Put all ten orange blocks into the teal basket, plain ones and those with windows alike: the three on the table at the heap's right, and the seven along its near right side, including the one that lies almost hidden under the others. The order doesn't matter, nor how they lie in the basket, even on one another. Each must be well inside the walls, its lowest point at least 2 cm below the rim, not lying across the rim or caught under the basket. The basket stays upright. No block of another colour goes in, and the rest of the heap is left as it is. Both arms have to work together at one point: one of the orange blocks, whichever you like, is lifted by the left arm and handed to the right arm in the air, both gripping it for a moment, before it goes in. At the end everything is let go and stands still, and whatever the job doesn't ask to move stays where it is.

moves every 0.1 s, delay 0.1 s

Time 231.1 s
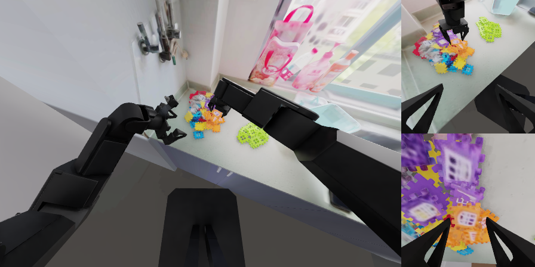C559 R523623360490599504584510446067e570557304 L480589316563570533546501411099e400584247

R499501499
hold
hold
hold
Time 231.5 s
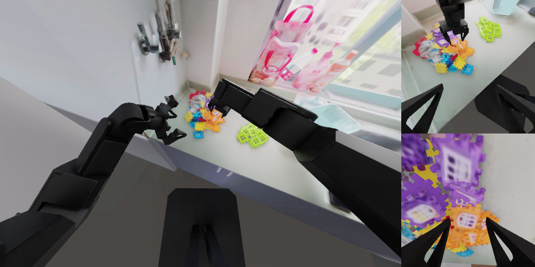C559 R523624360491600503584510446067e569558304 L480589316563570533546501411099e400584247

hold
R499501500500500500495
R498501500500500500495
R499501500499500500490
R501500500499500500490
R502500501500500500490
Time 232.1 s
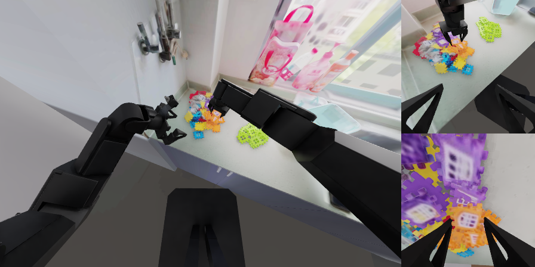C559 R523624360491600503584509446053e569558304 L480589316563570533546501411099e400584247

R501499501500500500490
R501499500500500500490
R501499501500500500490
R501499501500500500495
